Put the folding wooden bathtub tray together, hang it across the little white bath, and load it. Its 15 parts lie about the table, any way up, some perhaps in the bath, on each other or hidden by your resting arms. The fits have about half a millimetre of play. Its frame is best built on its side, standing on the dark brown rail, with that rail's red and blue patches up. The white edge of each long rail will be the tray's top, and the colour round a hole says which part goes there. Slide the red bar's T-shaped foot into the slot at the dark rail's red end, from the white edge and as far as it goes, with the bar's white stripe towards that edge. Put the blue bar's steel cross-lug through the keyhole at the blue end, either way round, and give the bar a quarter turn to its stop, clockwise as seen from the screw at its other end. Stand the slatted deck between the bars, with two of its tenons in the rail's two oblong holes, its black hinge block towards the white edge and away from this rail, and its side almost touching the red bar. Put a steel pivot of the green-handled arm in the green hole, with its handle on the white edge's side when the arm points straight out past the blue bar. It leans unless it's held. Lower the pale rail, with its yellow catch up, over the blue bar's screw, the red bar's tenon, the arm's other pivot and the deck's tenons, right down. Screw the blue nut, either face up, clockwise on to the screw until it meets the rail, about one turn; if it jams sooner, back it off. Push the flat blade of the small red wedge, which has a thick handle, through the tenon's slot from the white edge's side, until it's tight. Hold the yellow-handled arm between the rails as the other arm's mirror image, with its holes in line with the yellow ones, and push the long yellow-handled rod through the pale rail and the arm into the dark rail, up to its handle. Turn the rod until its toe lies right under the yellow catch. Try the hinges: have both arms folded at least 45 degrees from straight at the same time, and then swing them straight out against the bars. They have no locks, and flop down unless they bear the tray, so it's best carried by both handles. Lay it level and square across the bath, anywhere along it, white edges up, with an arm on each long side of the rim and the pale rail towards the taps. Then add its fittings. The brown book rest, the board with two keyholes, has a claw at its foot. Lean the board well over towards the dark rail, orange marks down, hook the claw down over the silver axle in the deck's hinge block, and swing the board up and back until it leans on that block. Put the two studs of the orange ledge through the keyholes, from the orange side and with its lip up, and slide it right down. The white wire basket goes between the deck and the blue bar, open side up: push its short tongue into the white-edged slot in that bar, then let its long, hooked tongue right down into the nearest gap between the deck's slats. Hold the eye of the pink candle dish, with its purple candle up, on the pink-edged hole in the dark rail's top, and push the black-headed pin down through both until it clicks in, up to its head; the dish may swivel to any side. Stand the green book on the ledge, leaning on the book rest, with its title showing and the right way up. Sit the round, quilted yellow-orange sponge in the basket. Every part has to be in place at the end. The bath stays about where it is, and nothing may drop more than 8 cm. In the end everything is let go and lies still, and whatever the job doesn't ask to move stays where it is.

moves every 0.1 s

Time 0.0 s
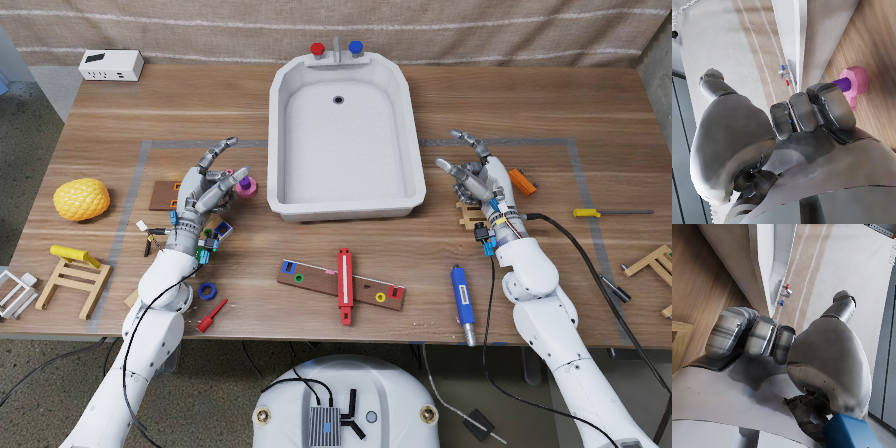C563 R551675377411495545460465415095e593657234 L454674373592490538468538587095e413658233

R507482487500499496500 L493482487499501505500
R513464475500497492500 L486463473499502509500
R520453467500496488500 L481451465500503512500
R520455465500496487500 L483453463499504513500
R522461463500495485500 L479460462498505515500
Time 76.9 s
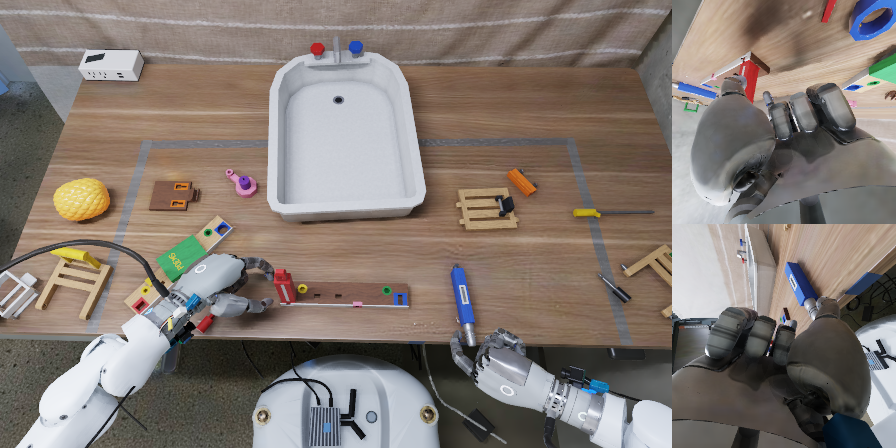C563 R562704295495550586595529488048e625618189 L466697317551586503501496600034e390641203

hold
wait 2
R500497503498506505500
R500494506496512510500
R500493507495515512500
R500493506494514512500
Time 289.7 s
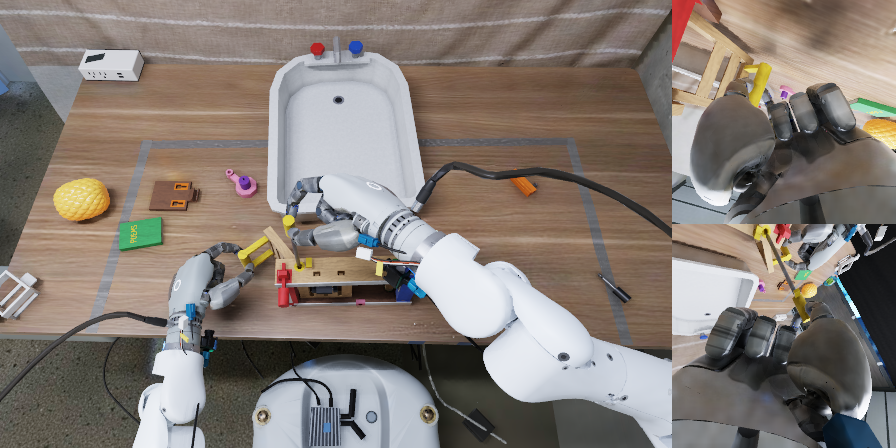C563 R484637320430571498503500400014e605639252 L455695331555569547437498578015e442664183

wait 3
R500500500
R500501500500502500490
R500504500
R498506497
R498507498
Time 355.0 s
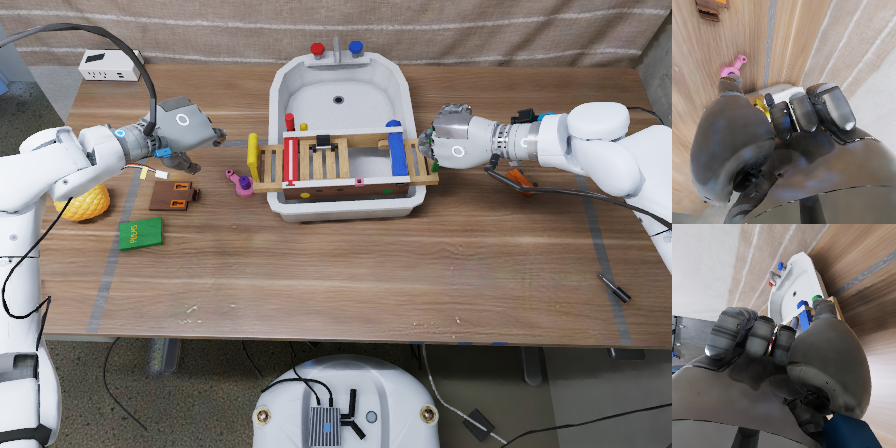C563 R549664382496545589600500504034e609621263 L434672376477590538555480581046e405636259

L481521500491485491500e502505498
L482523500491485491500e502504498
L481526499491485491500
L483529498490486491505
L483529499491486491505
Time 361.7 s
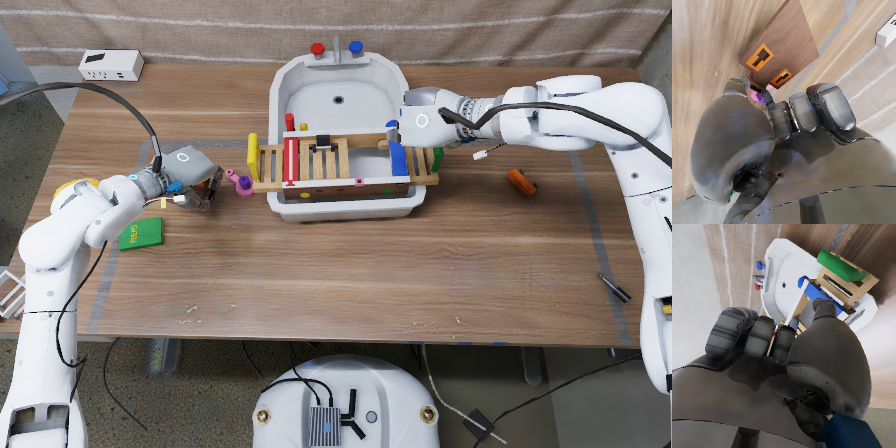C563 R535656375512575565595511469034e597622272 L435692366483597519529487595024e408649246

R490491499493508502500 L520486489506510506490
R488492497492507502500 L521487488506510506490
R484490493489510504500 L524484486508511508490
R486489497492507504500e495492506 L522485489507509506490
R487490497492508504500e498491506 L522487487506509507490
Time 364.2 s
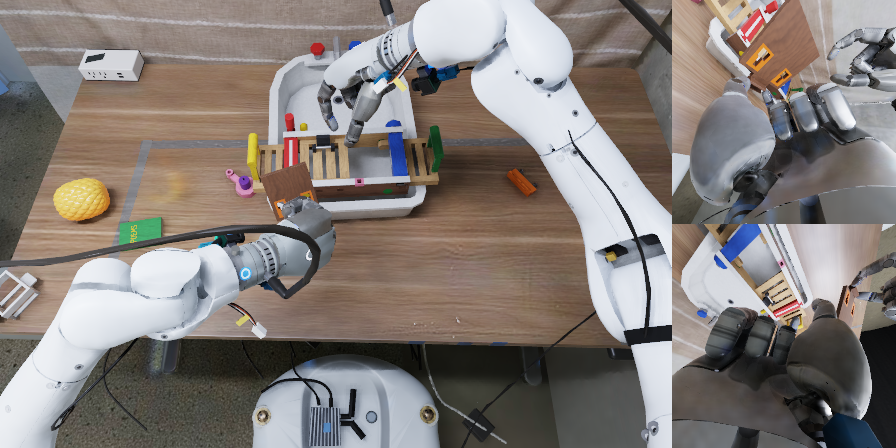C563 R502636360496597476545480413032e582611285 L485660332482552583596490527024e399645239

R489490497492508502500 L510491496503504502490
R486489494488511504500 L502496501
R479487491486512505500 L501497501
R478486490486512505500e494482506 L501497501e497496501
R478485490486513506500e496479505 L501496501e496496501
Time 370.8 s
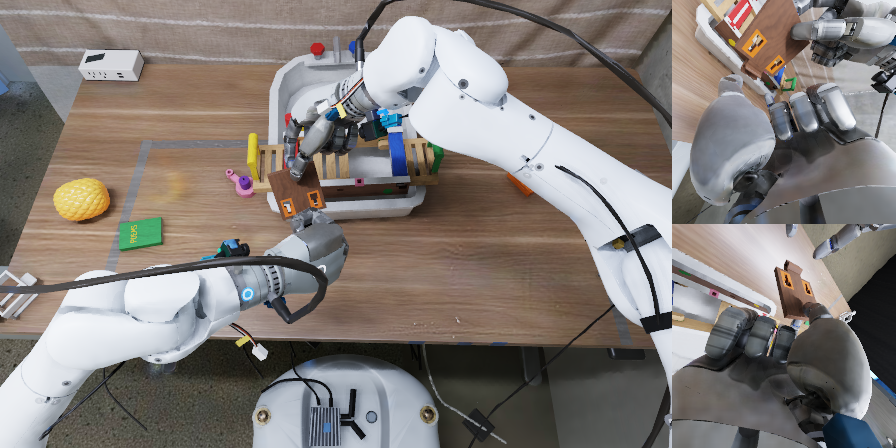C563 R483641344469578446517449416007e583603287 L489655324487550585597488522044e397643238

R501503505508500502497 L489513499499505496500
R503507509515501503497 L487519509500506496500
R505510509518501504497 L484523514499505495500
R505512507518500504497 L485523514498505495500
R504512507518500504497 L486522515498505495500
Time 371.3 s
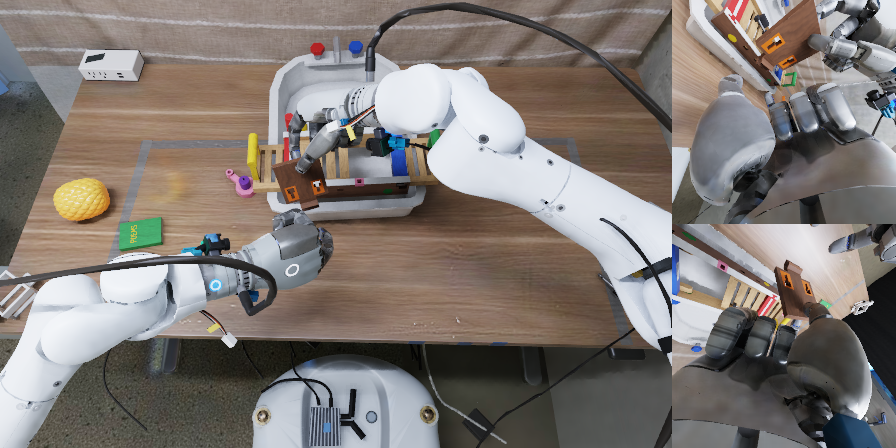C563 R484643350464589471517476404007e590610282 L484662329501551586597479510044e393642231

R504513506517501504497 L488522516498505495500
R504513506517501505497 L490521516498505495500
R505513506517500505497 L491520518499506496500
R505514506517500504497 L492516520500506496500
R505514507517501504497 L493515521499505495500
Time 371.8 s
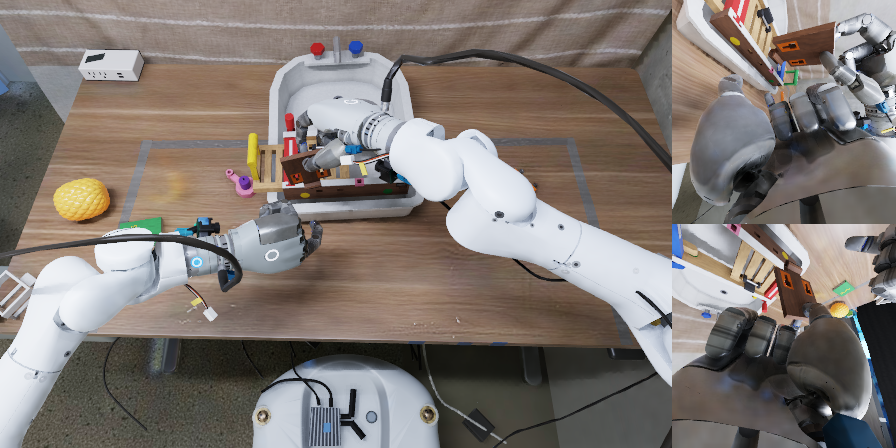C563 R486646356458591503516511402006e599620273 L481670338516551585596471500044e393641234

R504515506517501504497 L495512521499505495500
R504518505516501504497 L497511522499505495500
R504518505516500504497 L498509522499505496500
R504518506516500504497 L498509523499505496500
R506519508516501503497 L499507523500506496500
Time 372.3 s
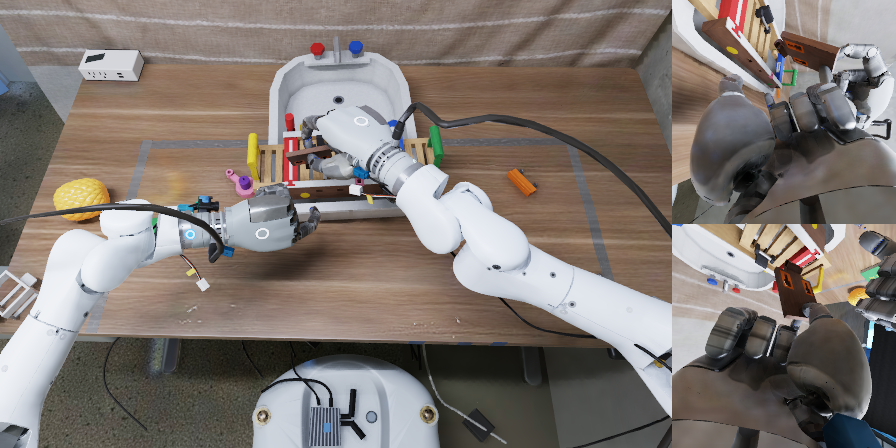C563 R488650361452581533513544411006e602628264 L481674348529550582592463490044e397640244

R506519508516502503497 L499508523500505495500
R505519508516501504497 L499507523500505495500
R504519508517501504497 L499508523499505496500e509488530
R504519508517501504497 L499505515499503498500e502486520
R503518508516501504497 L497503506
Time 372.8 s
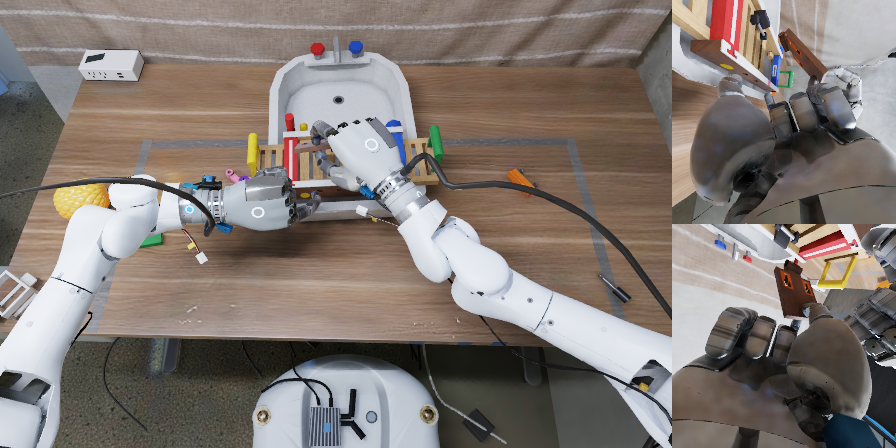C563 R491654367449562559507572431006e600636260 L482677356539548579589457483044e402637255

R503518509516501504497 L498503500
R503517510517501504497 L498502500
R503520510517501504497 L498501500
R503521509515501503497 Le493492501
R501517506508501502497 Le493490502
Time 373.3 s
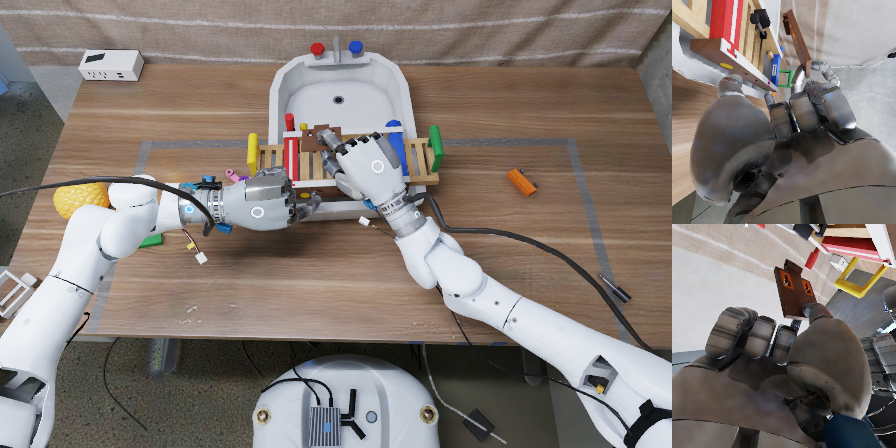C563 R493659371447540575502589454006e590643261 L482676356539548578588456483044e401636255

R500514502503501501497 L498503500
R499511499e490510495 L499503500
R499512498501500500497e491511493 L499502501
R501511500
R501509500501500501497 Le495493501
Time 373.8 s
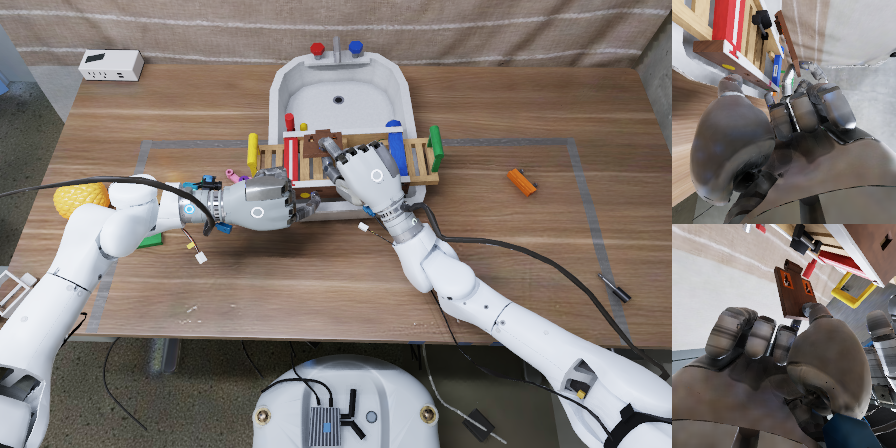C563 R493664372448537577501591458006e586647260 L482677356539548579589457483044e400635256

R500508499 Le494491501
R499509499 L497503500
R499506499e494507495 L498502499
R498503498e495506495
hold
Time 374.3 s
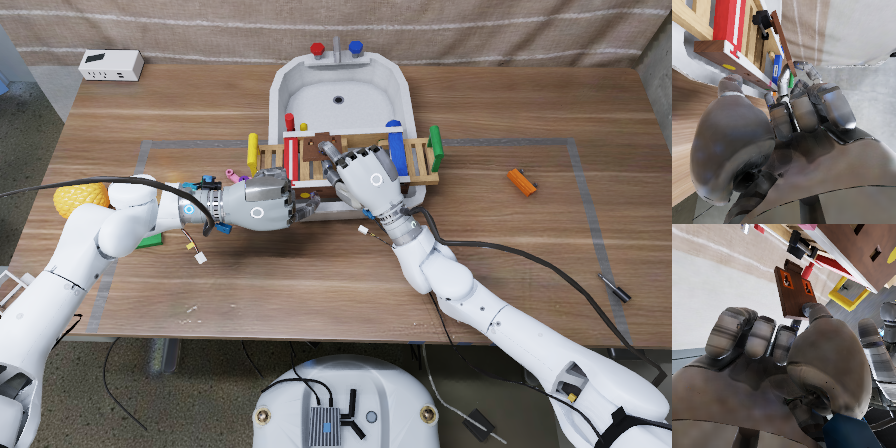C563 R493667371447535577501591459006e583649259 L481677356539548578589457483044e399632256

hold
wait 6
R500503499502501501497
R500506498503502501497
R499508497
R498508496501500501497
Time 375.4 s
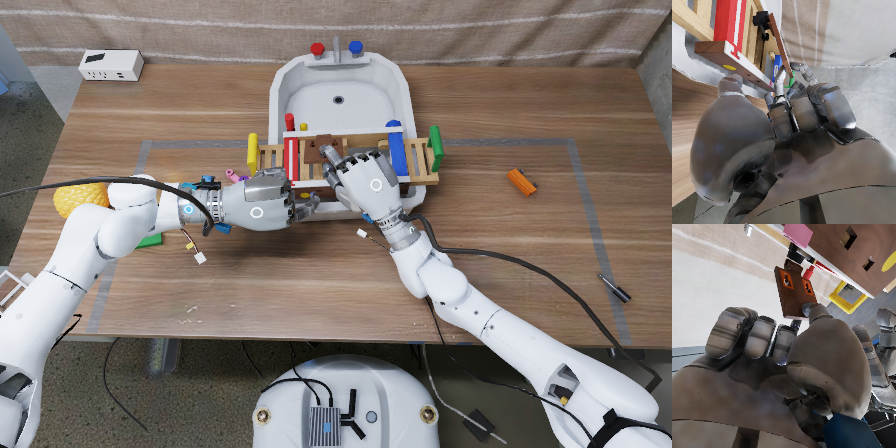C563 R493669371448533579499592461006e581650259 L481677356538548579589457483044e399632256

R498507496502501502497e488509493
R498507496e487510492
R501504498
R502501500
hold
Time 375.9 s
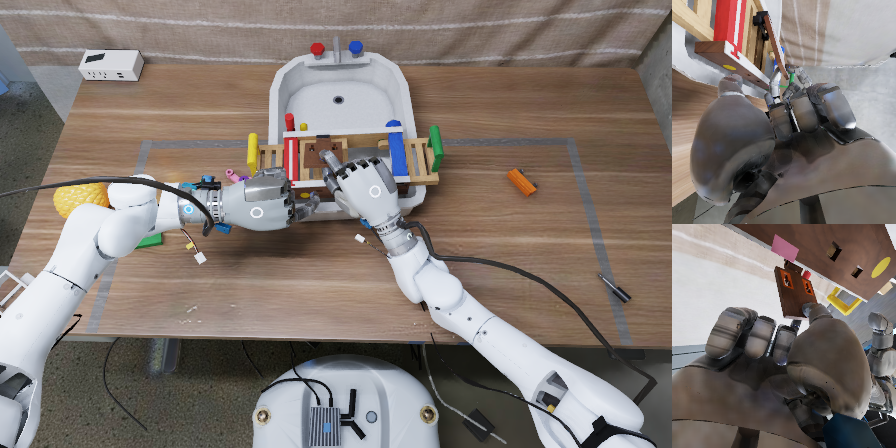C563 R493671370448531580497593462006e577653257 L481677356538548579589457483044e399632256

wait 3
R500501499500500501497
hold
R500503500
R500503500
R500504500
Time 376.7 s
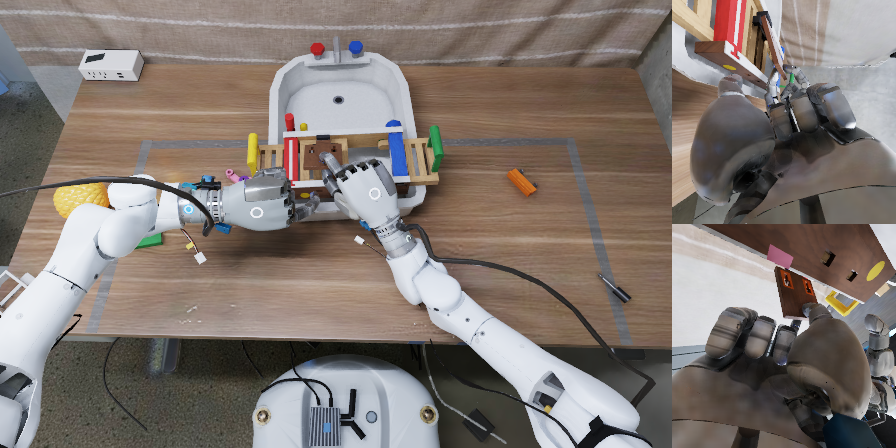C563 R493672370448531580497593462006e576653256 L481677356538548579589457483044e399632256

R500504499e493506495
R500504499e492506494
R501505500
R501505500
R500502500
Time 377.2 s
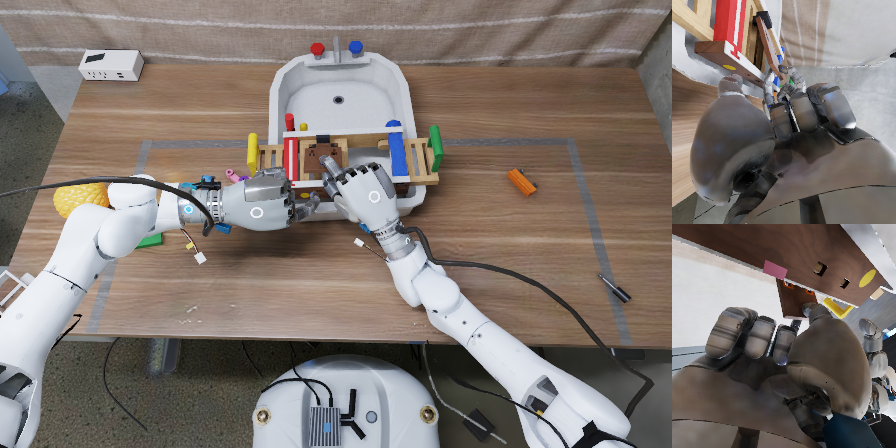C563 R493674370448531580497593462006e574655255 L481677356538548579589457483044e399632256

R500501500
hold
Re496503496
Re496503496
hold
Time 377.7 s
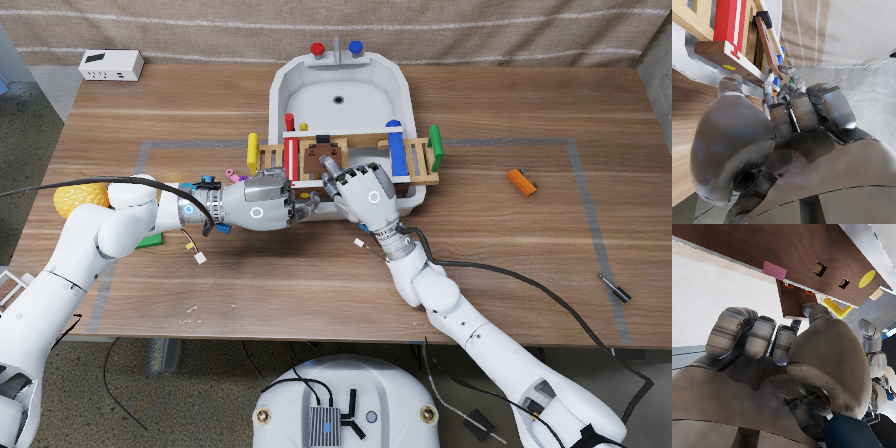C563 R493674370448530580497593463006e573656254 L481677356538548579589457483044e399632256

hold
hold
hold
R500496503492500501497
R500492506484500501497
R500489506482500500497
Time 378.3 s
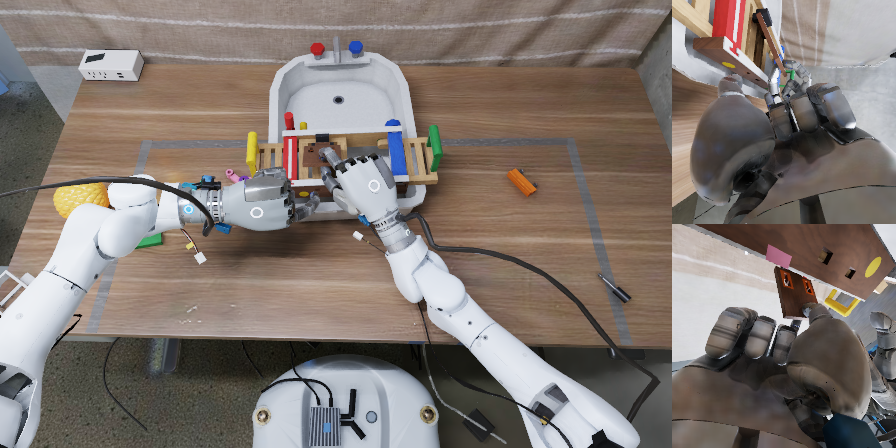C563 R493672372448540575495586450006e577656252 L481677356538548579589457483044e399632256

R501490505482500499497
R501491506482500499497
R500491507482500498497
R500492508482499498497
R500492509482499499497
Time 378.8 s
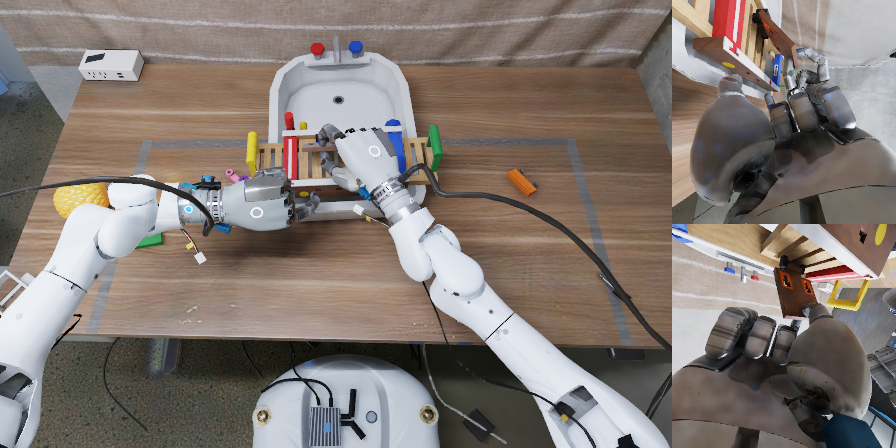C563 R493667376448563558495565425006e583654252 L481677356538548579589457483044e399632256

R500493510482500498497
R500493511482500498497
R499494512482500498497
R499495513482500498497
R499496514482500498497
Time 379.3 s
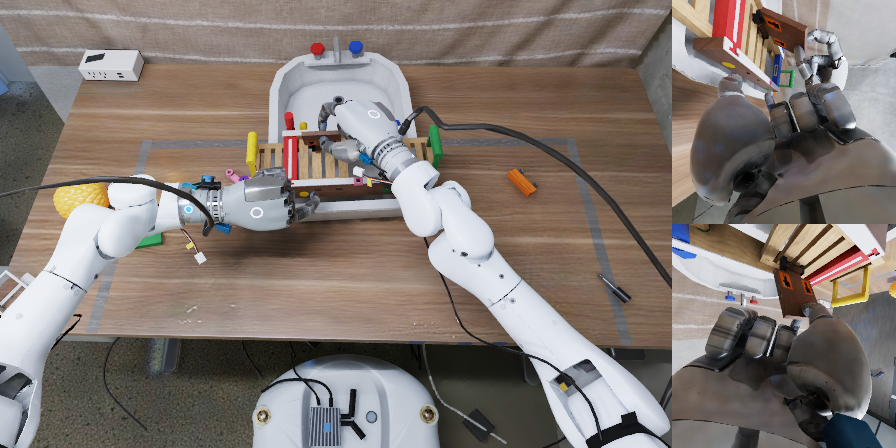C563 R493663382448578535495538408006e582648260 L481677356538548579589457483044e399632256

R499497514482500499497
R499499514481500499497
R499500515481500498497
R499501514483499498497
R499502512485500498497
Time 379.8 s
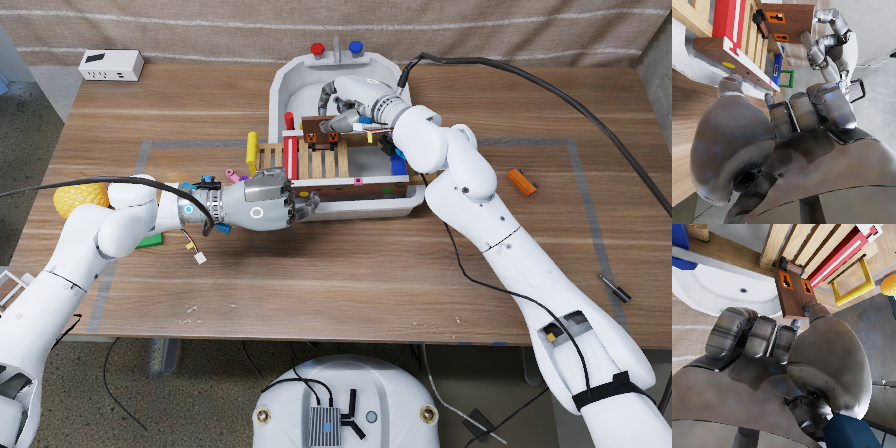C563 R492662389448585509496508400006e576638272 L481677356538548579589457483044e399632256

R499503509488500498497
R499503505493500499497
R500504504493500499497
R499504505491500499497
R499504507490500498497
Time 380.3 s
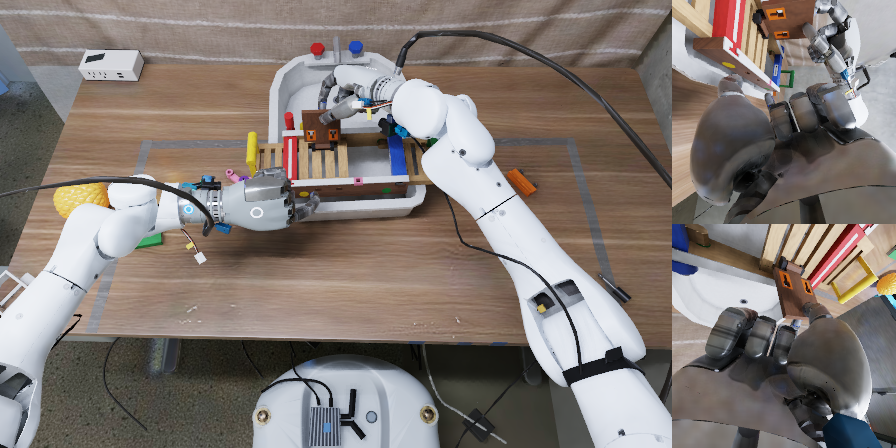C563 R492662392448585496496493400006e571631279 L481677356538548579589457483044e399632256

R499504506491500498497
R500504503494499499497
R500504500
R500504499
R500504498
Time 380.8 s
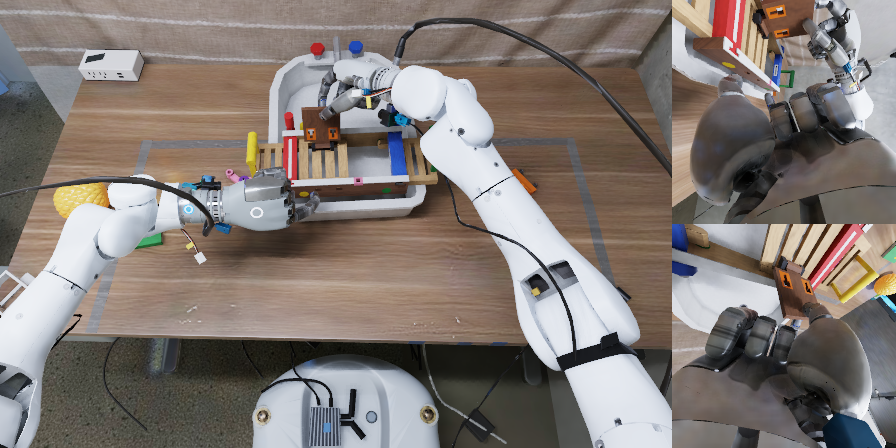C563 R492662394448585491496487401006e568626282 L481677356538548579589457483044e399632256

R500504498
R500504498
R500504498
R500504498
R500504498
R500503498
R500503499500500499514
R500503498500500499514
R500503498500500499510
hold
R501498502
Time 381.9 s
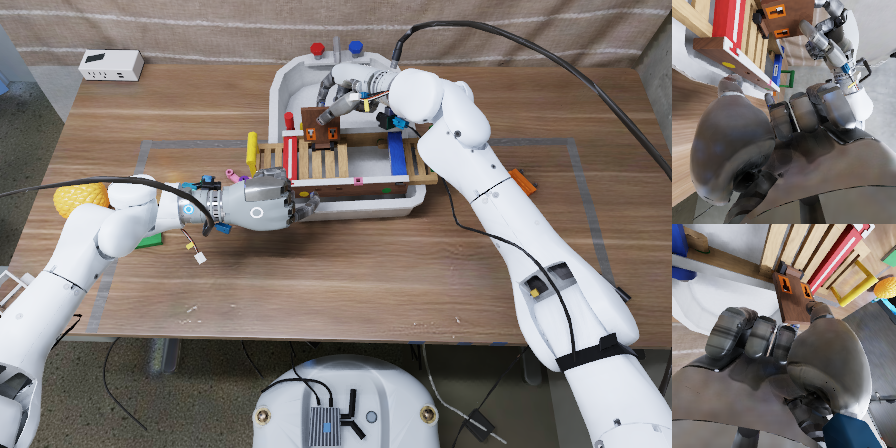C563 R492664393449586490496486401015e567627282 L481677356538548579589457483044e399632256

R501498502
R501498502
R501498502500500501518
R501497502500500501518
R501497502500501500509
R500496502
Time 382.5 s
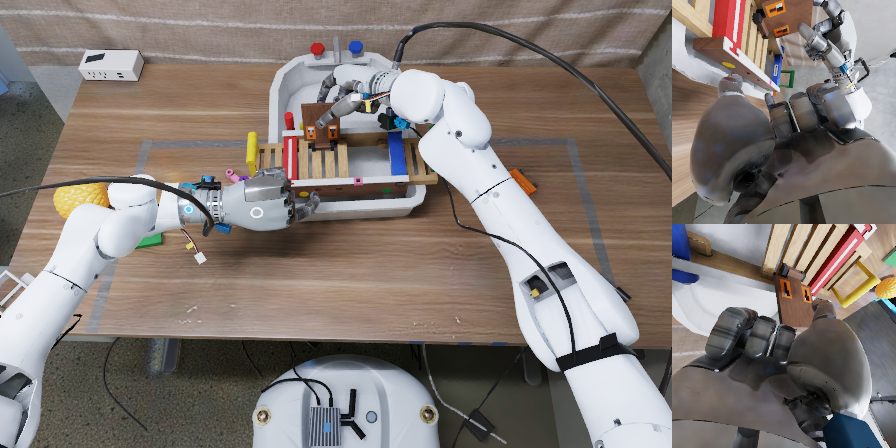C563 R493665393449586489496485401032e567627282 L481677356538548579589457483044e399632256

R499495501
R498495501
R498496501501500501519
R499496501501500501519
R499496501501500500510
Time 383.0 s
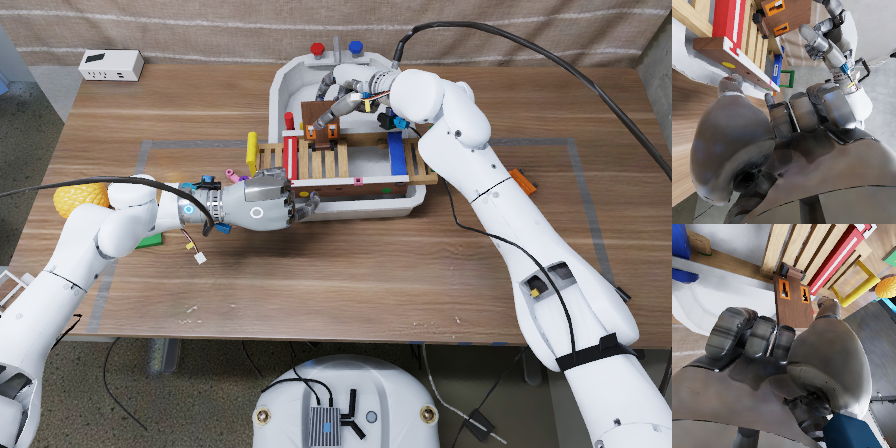C563 R492664393449586490496486401049e567627282 L481677356538548579589457483044e399632256

R499496501
R500497501
R499497501
R499497501
R500497501
R500497501
R500497501
R500497501
R500497501
R500498501
R500498501
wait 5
R499488502
R498476504500500501500
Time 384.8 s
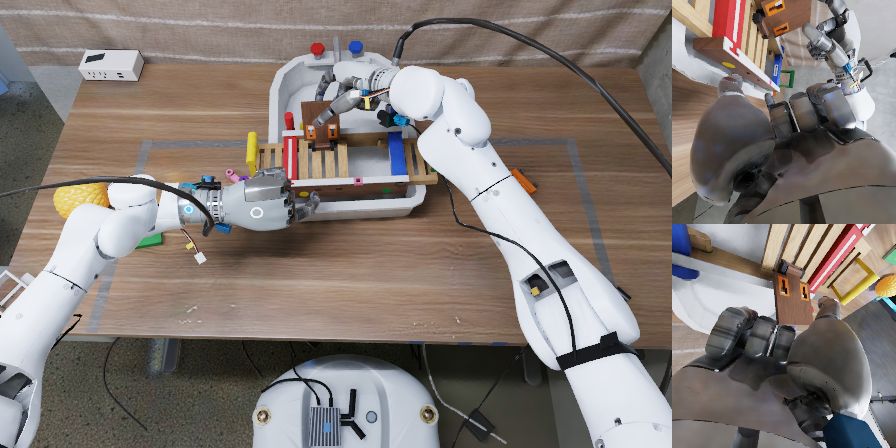C563 R492662394449586490495486401050e568626283 L481677356538548579589457483044e399632256

R503466505502499500500
R507464504502498498500
R522480502503497493505
R533495500505497490505
R539506497505497489500
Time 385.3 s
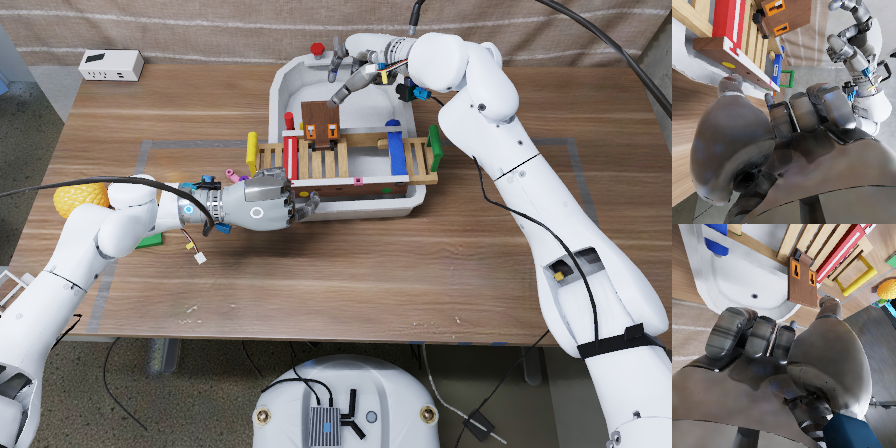C563 R502651395458591493498492400054e573621284 L481677356538548579589457483044e399632256

R527508496502497492500
R526510495502497492500
R531510495503496490500
R538510495504496488500
R527510496502498491500
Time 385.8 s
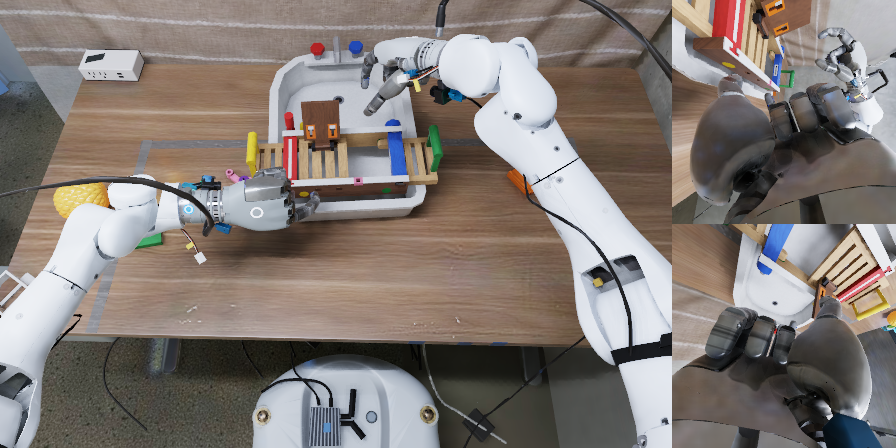C563 R517653393474596497502497400054e583620281 L481677356538548579589457483044e399632256

R525510495503497492508
R530512494503496490508
R538514494504496488500
R525511495502498492500
R523512495502498492500
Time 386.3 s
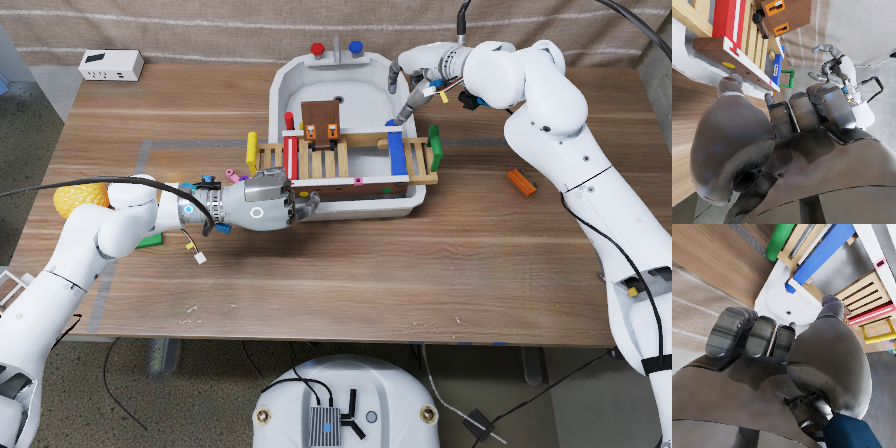C563 R530656391489599502508503400061e591620278 L481677356538548579589457483044e399632256

R529514494503496489500
R535516494504496487500
R536516494504496487508
R534517492504495487508
R532516493504496488500
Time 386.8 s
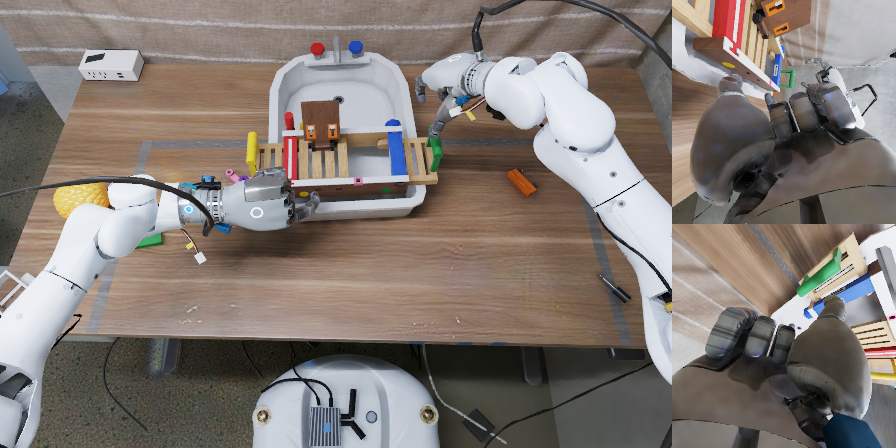C563 R545661389509599509515507401067e598619273 L481677356538548579589457483044e399632256

R531518493504496488505
R532519492504495487500
R528519492503496488500
R528519492503496488500
R529521492504495486500
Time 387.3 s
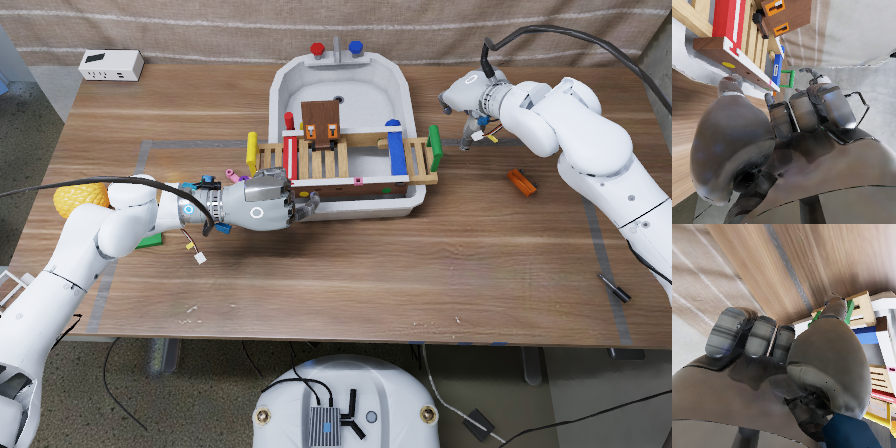C563 R561668386531593519525511404071e606618267 L481677356538548579589457483044e399632256

R526520492503497488500
R524522491503496488508
R527523491505495486508
R522521491503496489500
R521524490502496489500
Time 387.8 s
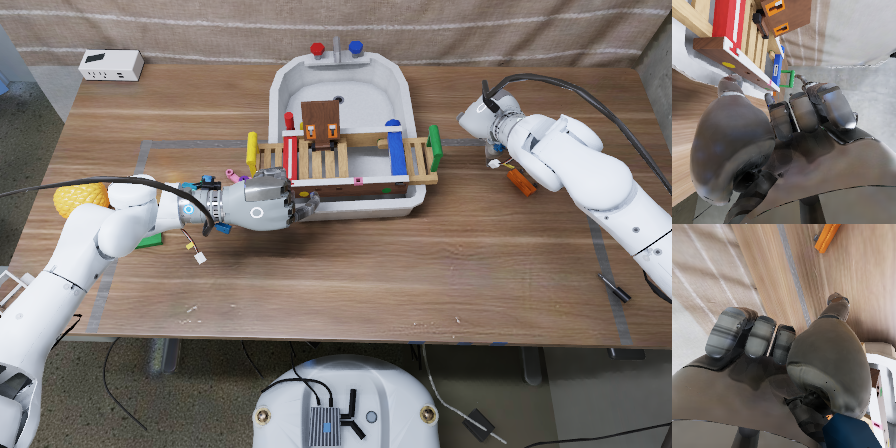C563 R574675383549582529534513407078e611619261 L481677356538548579589457483044e399632256

R525524491505495485500
R520522490502497489500
R517526489502496489507
R522526492505495485507
R516525490502497490500
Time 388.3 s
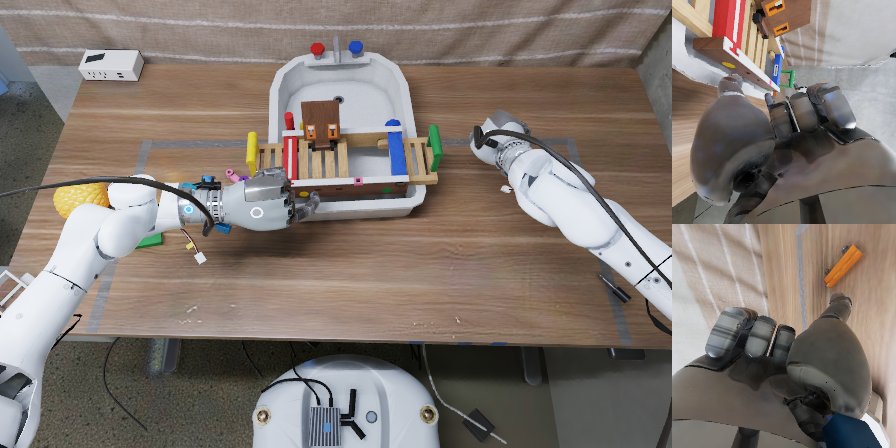C563 R584683381564566539543511411084e614620256 L481677356538548579589457483044e399632256

R514529488501497490500
R519527491505495485500
R514525489502497490500
R511528487501497491500
R512521493504496489500
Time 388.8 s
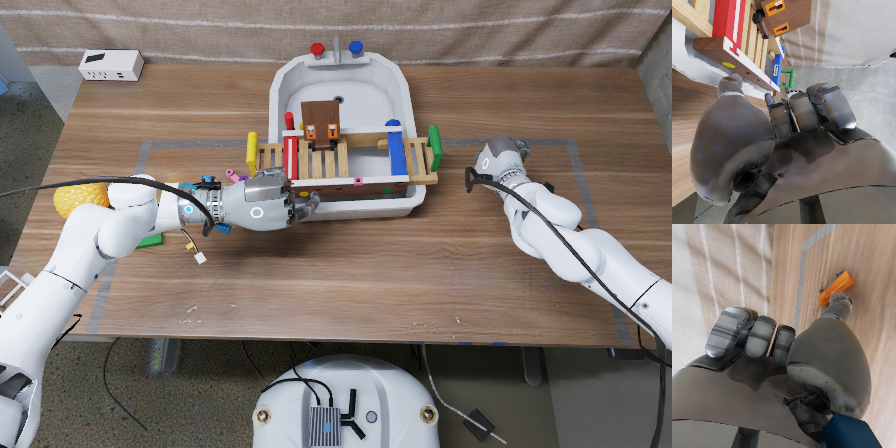C563 R591691379573548548551508414084e615624252 L481677356538548579589457483044e399632256

R513527490502497490500
R509522491500499494500
R506517493500499495500
R505514495501498494500
R506516494501498495500
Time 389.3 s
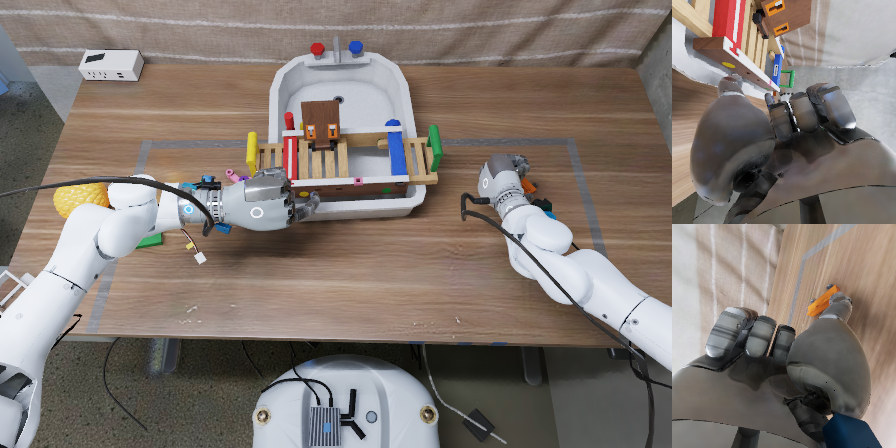C563 R595697377577537553555505417084e614626251 L481677356538548579589457483044e399632256

R505515494500499496500
R504514495500499496500
R503512496500499496500
R504513495500499496500
R504512495501499497500
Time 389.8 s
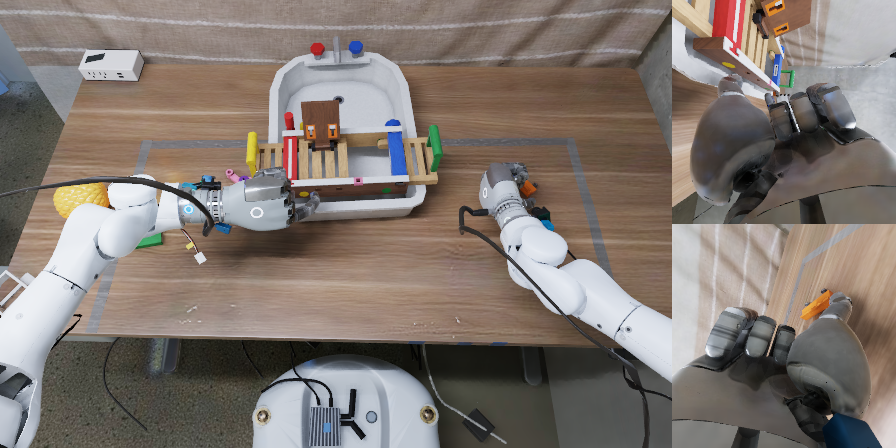C563 R597701376578530555557503418084e614628250 L481677356538548579589457483044e399632256

R502510495
R500508496
R499505498
R500504498
R500504498
R500504498
R500504498
R500504498
R500504498
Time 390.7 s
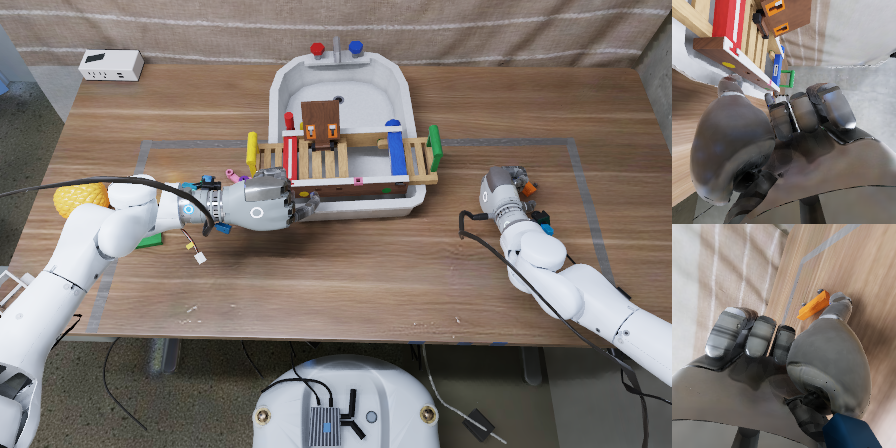C563 R598702375578530555557502418084e614629250 L481677356538548579589457483044e399632256

R500503498
R499502499
hold
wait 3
R502501502
R504502504
